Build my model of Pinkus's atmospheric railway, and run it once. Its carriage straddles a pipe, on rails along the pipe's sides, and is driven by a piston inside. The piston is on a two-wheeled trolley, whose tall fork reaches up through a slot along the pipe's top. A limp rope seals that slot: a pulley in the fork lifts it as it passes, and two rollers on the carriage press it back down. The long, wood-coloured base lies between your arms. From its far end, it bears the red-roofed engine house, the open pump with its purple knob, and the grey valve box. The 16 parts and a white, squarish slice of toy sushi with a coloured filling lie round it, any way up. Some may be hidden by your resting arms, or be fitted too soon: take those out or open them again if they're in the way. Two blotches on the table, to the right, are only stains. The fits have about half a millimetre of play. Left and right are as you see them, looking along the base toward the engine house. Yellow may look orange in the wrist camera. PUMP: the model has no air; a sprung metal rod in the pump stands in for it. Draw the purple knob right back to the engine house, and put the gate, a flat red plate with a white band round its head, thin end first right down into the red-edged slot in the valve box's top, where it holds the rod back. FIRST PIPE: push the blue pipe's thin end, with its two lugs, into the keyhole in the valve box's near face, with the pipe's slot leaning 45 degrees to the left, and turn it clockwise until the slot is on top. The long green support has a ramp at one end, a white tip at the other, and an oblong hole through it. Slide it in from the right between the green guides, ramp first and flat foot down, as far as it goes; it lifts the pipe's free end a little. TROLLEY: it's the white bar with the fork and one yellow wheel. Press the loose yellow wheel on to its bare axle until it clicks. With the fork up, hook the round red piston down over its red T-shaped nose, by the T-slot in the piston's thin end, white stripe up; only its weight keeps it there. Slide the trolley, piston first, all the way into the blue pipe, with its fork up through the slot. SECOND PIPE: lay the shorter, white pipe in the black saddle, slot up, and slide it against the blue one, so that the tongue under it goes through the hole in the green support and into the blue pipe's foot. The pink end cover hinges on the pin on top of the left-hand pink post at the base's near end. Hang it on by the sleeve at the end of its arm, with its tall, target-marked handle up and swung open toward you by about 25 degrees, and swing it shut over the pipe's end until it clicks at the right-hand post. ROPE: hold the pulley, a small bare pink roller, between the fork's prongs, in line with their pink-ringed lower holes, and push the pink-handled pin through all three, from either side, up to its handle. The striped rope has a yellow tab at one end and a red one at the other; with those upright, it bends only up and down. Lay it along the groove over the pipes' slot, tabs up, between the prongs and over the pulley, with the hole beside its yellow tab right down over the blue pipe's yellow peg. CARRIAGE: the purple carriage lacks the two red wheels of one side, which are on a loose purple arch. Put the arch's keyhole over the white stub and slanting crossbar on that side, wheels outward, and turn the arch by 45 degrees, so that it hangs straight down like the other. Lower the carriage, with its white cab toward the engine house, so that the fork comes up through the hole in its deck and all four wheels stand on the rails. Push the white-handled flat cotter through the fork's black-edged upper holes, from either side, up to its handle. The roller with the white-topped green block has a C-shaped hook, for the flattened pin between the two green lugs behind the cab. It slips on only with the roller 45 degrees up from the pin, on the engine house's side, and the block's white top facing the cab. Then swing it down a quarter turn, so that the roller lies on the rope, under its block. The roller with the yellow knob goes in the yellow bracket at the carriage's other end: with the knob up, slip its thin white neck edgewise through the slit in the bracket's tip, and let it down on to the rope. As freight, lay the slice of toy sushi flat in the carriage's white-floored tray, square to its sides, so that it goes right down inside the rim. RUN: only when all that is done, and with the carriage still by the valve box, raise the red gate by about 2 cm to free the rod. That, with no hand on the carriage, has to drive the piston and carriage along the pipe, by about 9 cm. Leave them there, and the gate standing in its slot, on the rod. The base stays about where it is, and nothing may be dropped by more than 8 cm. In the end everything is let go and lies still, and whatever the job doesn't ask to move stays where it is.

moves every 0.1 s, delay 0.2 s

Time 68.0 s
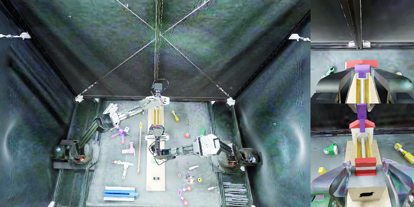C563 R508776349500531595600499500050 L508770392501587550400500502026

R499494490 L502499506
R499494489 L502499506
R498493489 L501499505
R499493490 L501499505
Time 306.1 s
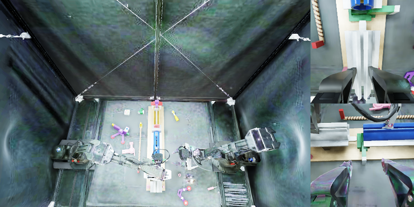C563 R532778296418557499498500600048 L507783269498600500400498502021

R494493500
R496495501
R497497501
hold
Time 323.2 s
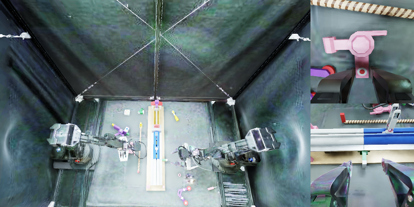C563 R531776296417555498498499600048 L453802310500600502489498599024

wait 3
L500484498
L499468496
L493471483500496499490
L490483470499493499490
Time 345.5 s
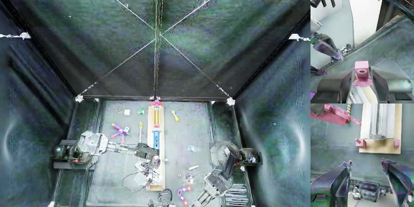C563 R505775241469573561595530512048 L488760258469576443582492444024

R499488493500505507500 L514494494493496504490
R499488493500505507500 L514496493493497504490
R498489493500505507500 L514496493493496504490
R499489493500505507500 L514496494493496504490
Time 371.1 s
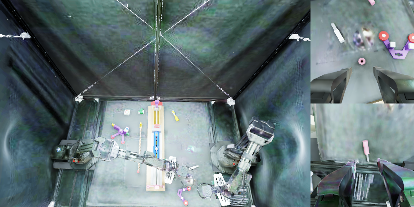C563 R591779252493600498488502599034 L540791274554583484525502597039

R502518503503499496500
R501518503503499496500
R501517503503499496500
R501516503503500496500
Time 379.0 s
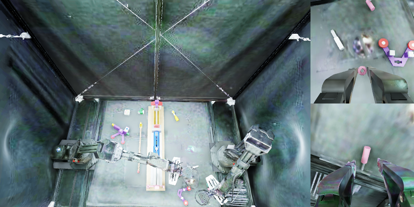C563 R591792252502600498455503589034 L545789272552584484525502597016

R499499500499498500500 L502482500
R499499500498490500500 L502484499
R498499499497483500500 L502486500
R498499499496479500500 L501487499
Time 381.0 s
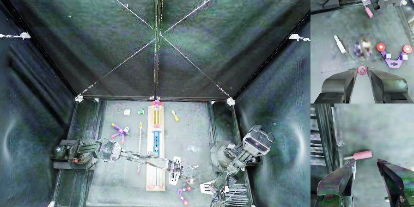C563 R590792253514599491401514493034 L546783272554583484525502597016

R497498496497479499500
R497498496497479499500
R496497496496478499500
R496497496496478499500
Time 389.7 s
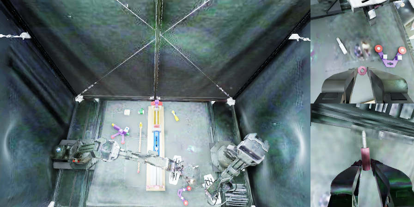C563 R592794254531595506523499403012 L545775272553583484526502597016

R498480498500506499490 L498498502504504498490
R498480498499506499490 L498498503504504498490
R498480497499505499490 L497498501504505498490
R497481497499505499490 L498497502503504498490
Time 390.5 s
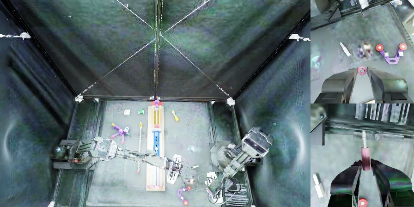C563 R593782255535594504512500401012 L544773274556582486535493594016

R497480498500509500490 L498497503505505497490
R498479498500508499490 L497497502505505498490
R498485498499505499490 L498499502503504499490
R497486498499506500490 L497499501504505498490
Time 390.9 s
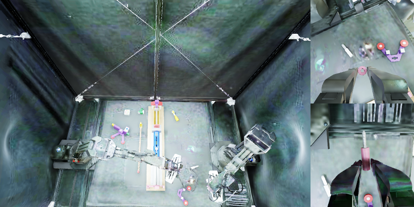C563 R593776256537593501502500400012 L543771275558580486540486591016

R497483498499508500490 L497498503505506498490
R497481498499510500490 L496497504506506498490
R497480499499510500490 L497496504506506497490
R497481499499509500490 L497498504506506497490
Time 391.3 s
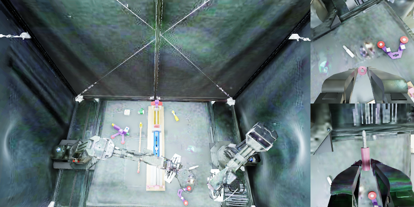C563 R593772257538593498494501400012 L542770275559580487545481587016

R497481499499510500490 L496497503506507497490
R497480499499511500490 L496497503507507497490
R497479500499512500490 L496497504508508497490
R497480500499512500490 L496498503508508497490
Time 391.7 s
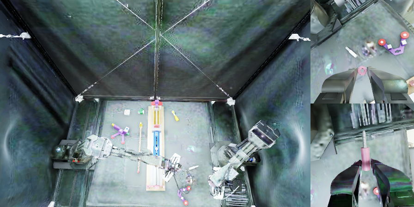C563 R593766258538592494482501402012 L541769277561578488551473582016

R497480500499513500490 L495497504508508497490
R497479499499514500490 L495497504508508497490
R497479499499514500490 L495497504508509497490
R497483499499511500490 L495500503507507498490
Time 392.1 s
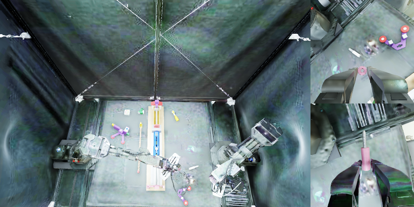C563 R593761260537592489468501405012 L540767278563577489557463573016

R497483499499511500490 L495499504508507497490
R497481499499513499490 L494498506509508497490
R497480500498515500490 L494498506510510497490
R497479500498516499490 L493498506510511497490
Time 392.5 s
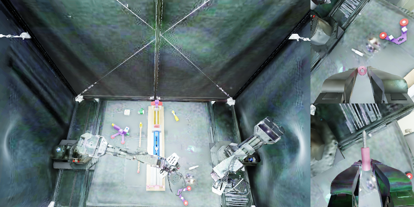C563 R594756261536592484454502411012 L538765279565575491562454563016

R497479500498517499490 L492500507511511497490
R497481500499515499490 L494500508510509497490
R497481500499516500490 L493501509511509497490
R497480499498518499490 L492500510512510496490
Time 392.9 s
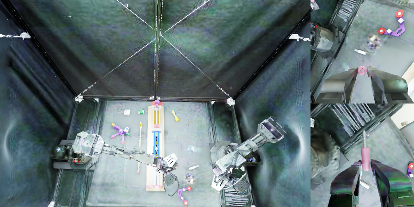C563 R594750262533591476438502422012 L536763281568573491567443547017

R497483498498515499490 L494502509510508497490
R496483499498516499490 L493503511511509497490
R496481499498518499490 L492503513513510497490
R496484499498514499490 L494504512510507498490
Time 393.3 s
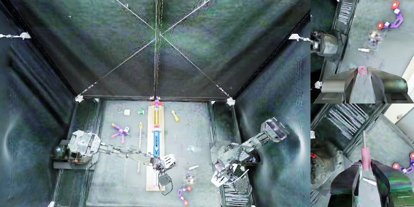C563 R594746263529591470424503436012 L533761283570570492569434530017

R496484499498515499490 L494505513510507498490
R495483499497518498490 L492506514513510498490
R494481499497522498490 L490505516516512497490
R494480499497522497490 L489506517516512497490
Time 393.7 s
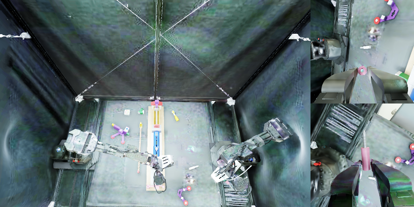C563 R594741264525590464412505452012 L531760285573568493569428512016

R494480498496522497490 L490506517516512497490
R493481498496522497490 L489507517516511498490
R492482498496523497490 L489508517517511498490
R491482498496522497490 L489508517517512498490
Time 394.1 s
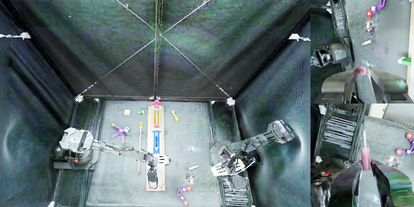C563 R593737265518588456403508477012 L527760288575565494564425485016

R490482498495522497490 L489509516517512498490
R489483497495522497490 L489509517516511498490
R488483497495522496490 L489509516517511498490
R488483497495522496490 L489510516517511498490
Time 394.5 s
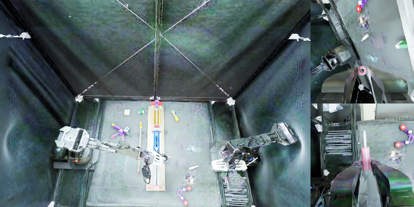C563 R591733265509586450401513505012 L523759292578563495556428459016

R486483498494522496490 L489510517517511498490
R485484499494522496490 L489510517517511498490
R483484499494522496490 L488510516517510498490
R483485498493522496490 L488511516517510499490
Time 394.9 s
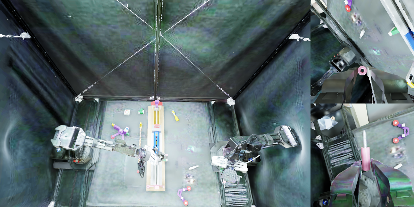C563 R589729265501583444407521530012 L520759296580559496543437436016

R482485498493521496490 L488511516518511499490
R481485499493521496490 L488511517518511499490
R480486500493520496490 L488512517517510499490
R479487501493520496490 L488512516517509499490
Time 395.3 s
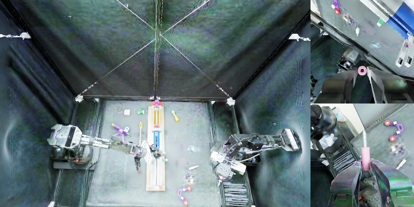C563 R584726266491580440420530552012 L516759300583556497530451418016

R483489500495514498490 L492512512511506500490
R482489500495513498490 L492512512511505501490
R481489501494515497490 L492512512513507500490
R482490501494513497490 L492513512512506501490
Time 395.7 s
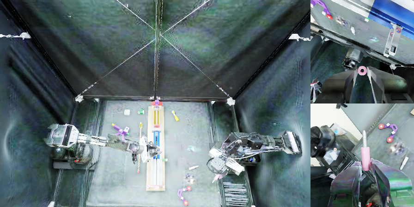C563 R580724267482577439435538566012 L512758303585553497518466408016

R480491502494513496490 L492513513512505501490
R479491503494514496490 L491513513513506500490
R479491503494514496490 L492513512512505500490
R478491504494513497490 L492512513511504500490
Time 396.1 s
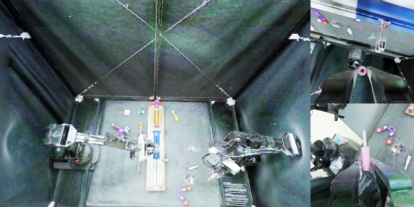C563 R576723268477575438449545573012 L510758306586551498508481402016

R478492504494513497490 L492513512511504501490
R477493505494513497490 L491513512511505501490
R477493505494513497490 L494513510507503502490
R476493506494513497490 L497513508504501502490
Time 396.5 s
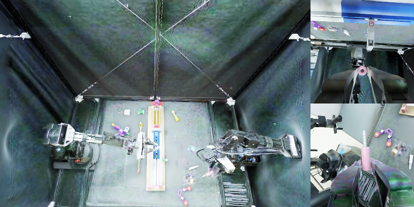C563 R570722269471572437464552577012 L507758308588548498500496400016

R476494507494513497490 L498514505501499503490
R481494505495510498490 L499514504500499503490
R481494505496509498490 L499513504499499503490
R480495506496509498490 L499514504500499503490
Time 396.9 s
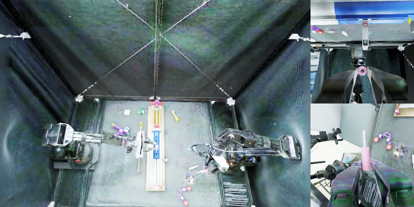C563 R565722271465570438479559578012 L507758310588547499498501400016

R478496508495510497490 L499514504500499503490
R478495508495510498490 L499510503
R479496508495510498490 L500506502
R479496508495510498490 L500502501
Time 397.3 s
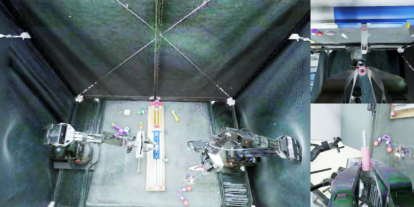C563 R560723274461569439491563577012 L506760310587548499498501400016

R479497509495510498490
R478497509496510498490
R482496507497507499490
R483497507497507499490
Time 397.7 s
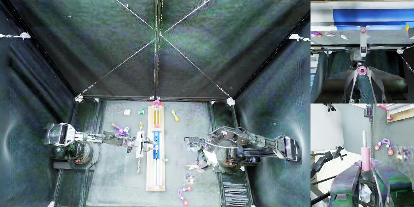C563 R555724276457568440503567574012 L506761311587549499499501400016

R482497509496507499490
R480498511496508499490
R479498511496509499490
R480497510496509499490
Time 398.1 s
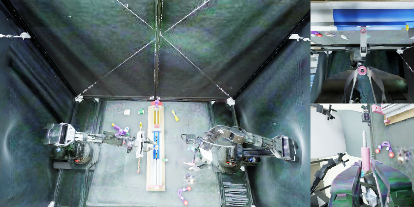C563 R551725279455567441511570571012 L506761311587549499499501400016

R481498510497508499490
R481499511497508499490
R481500511497508499490
R481500511497508499490
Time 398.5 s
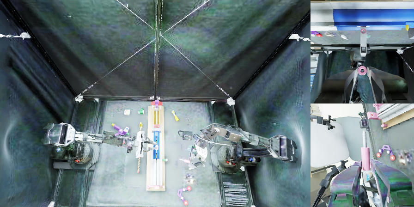C563 R547727282452567443521572566012 L506761311587549499499501400016

R481499511497508499490
R483499510498506500490
R483499510498506500490
R483499511497506500490
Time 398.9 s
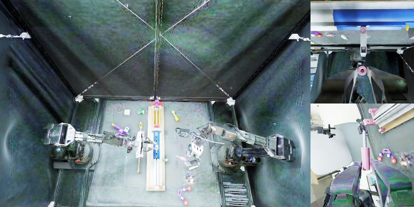C563 R542729286450567445530573561012 L506761311587549499499501400016

R483501512497507500490
R483501512497507499490
R483501512498507499490
R483502512498507499490
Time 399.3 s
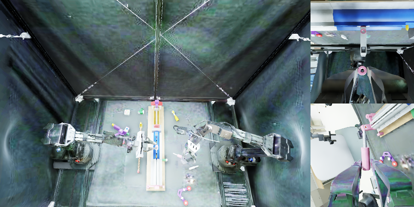C563 R539732289448566446536574557012 L506761311587549499499501400016

R485499510499505501490
R486499510499505501490
R486500511498505500490
R485502512498506500490
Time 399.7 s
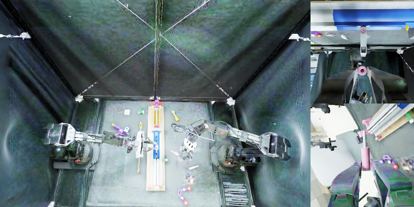C563 R536735292447567448542574552012 L506761311587549499499501400016

R484503512498506500490
R484503513498507500490
R485504513499506499490
R485504513499506499490
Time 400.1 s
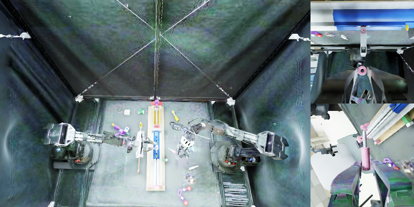C563 R532738295446567449548574547012 L506761311587549499499501400016

R488500509499505500490
R489500509500504501490
R488502511500505501490
R487505513499505500490
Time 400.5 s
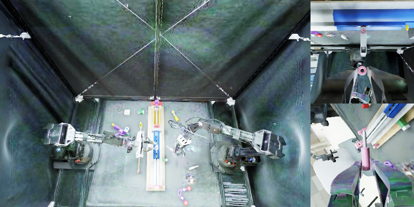C563 R530741298445568451553573543012 L506761311587549499499501400016

R487506513499505499490
R487507513498505499490
R487506513499506499490
R487505513499506499490
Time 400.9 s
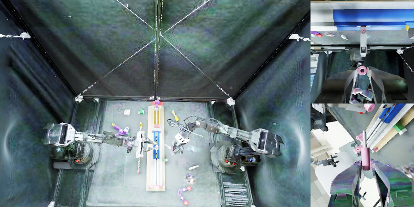C563 R528745301445569453557573539012 L506761311587549499499501400016

R487504512499505500490
R488504512500505500490
R489503512500504500490
R490503510500504500490
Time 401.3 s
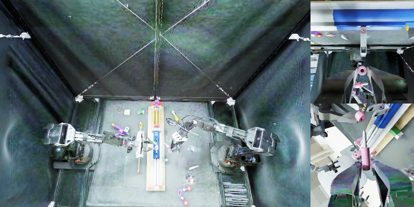C563 R526749304445570454562571533012 L506761311587549499499501400016

R490502510500503501490
R490501509501503501490
R491500509501503501490
R491500508
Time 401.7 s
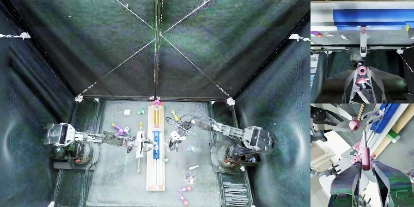C563 R524753307445570456565570530012 L506761311587549499499501400016

R492499508500502501490
R492499508
R492498507501502502490
R492497506
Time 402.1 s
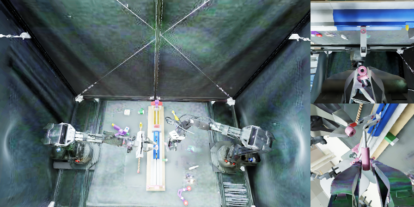C563 R524755308445571456567569528012 L506761311587549499499501400016

R492497506501502502490
R493498506
R493499507501502501490
R493499507
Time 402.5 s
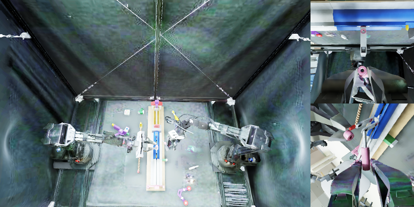C563 R523756309444571457568569527012 L506761311587549499499501400016

R492499507501502501490
R492498507
R492498507501502501490
R492497507
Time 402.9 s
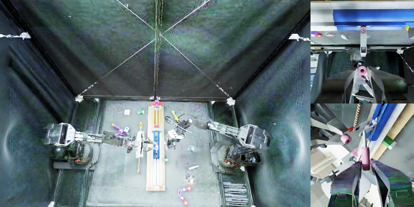C563 R522758310445572458569568526012 L506761311587549499499501400016

R493496506
R494495506
R493493505
R494494504
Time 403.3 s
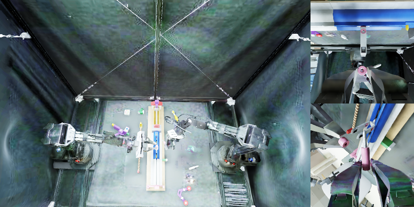C563 R522759311445572458570567524012 L506761311587549499499501400016

R494494504
R493494504
R494494503
R497496502
R499499502
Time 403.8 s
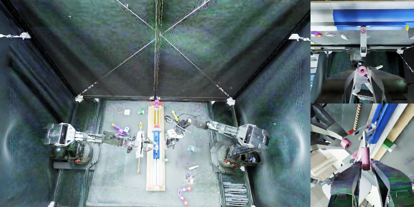C563 R521758312444572459569568525012 L506761311587549499499501400016

hold
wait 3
L500503501500500501490
L499507501
L499509502500500502490
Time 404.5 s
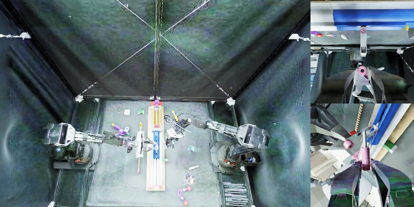C563 R521758312443572459569568525012 L506761311587549499499501400016

L499511502
L499512503500500503490
L498510503
L499506504
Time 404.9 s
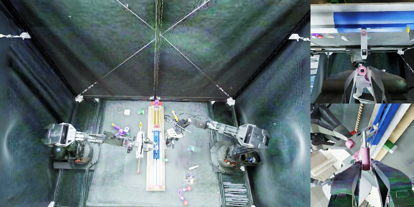C563 R521758312443572459569568525012 L506763310587550499498501400016

L499504504
L499504504
L499504504
L499504503
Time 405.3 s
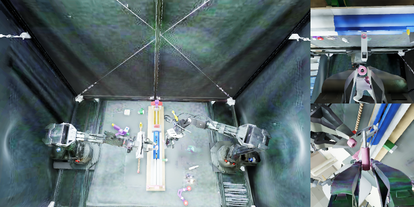C563 R521758312443572459569568525012 L506764310586551498497501400016

L499504503
L499502502
L499502501
hold
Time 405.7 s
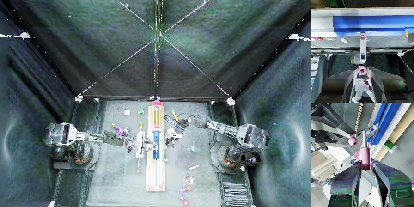C563 R521758312443572459569568525012 L506764311586551499498501400016

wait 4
L501500500
L501502500
L501503500
L501504500
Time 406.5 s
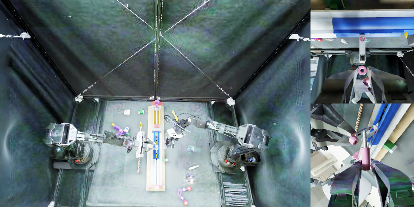C563 R521758312443572459568568525012 L506765311585552499498501400016

L500504500
L500504500
L500504500
L500502500
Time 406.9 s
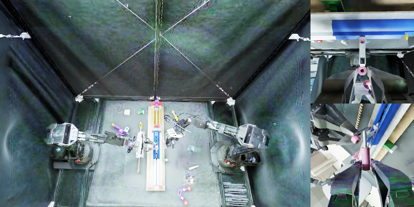C563 R521758312443572459568568525012 L506767311585552499498501400016

hold
hold
hold
hold
